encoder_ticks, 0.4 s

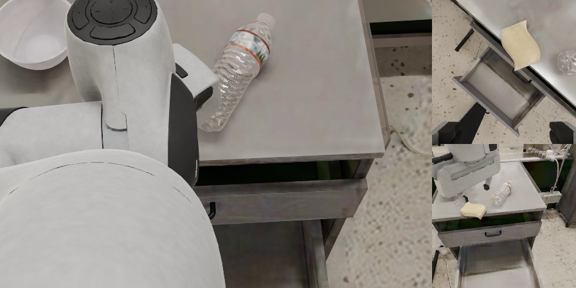R joints 9 -1 -1 -142 0 141 7, 465 59 191, -1 -1 -100, 71 -70 0, 78. Camera 140 -24 905, 45 1 -89, 2 -100 0
2147,2042,2032,430,2044,3655,2133,78

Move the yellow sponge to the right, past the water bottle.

2151,2268,2060,622,2037,3691,1860,78
